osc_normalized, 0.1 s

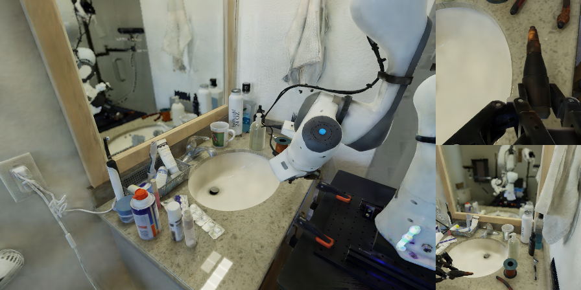R 320 -5 85, 32 -58 -75, -94 -32 -15, 31. Camera 115 596 524, 59 -65 -48, -75 -66 -2

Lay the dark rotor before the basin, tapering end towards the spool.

[-0.027, 0.014, -0.072, -0.009, 0.024, 0.052, 1.00]
